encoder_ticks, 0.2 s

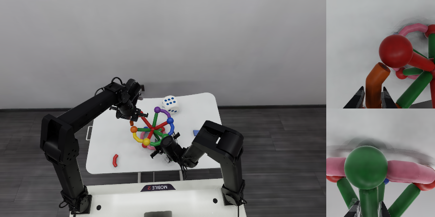R joints 54 111 30 46 18 -175, 282 -13 59, 69 43 -58, -58 81 -9, 17. L joints -31 108 89 -61 -2 -12, 340 104 168, 13 -6 -99, -32 -95 1, 16. Camera -101 -23 925, 54 -2 -84, -5 -100 -1
2664,3316,2385,2568,2254,58,17,1698,3275,3062,1350,2022,1907,16

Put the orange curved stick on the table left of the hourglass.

2664,3316,2385,2568,2254,58,0,1697,3259,3107,1295,2008,1908,0
